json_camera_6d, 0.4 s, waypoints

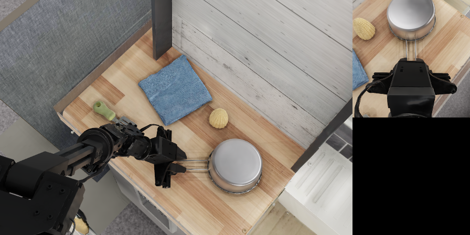R 3 78 762, 60 31 74, -1 92 -38, 19. Camera 761, 0 -38 -93
{"arm": {"position": [0.003, 0.078, 0.762], "rotation": [0.802, -0.222, -0.554, -0.010, 0.923, -0.384], "gripper": 0.019}}

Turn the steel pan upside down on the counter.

{"arm": {"position": [0.005, 0.081, 0.768], "rotation": [0.808, -0.215, -0.548, -0.016, 0.923, -0.384], "gripper": 0.034}}
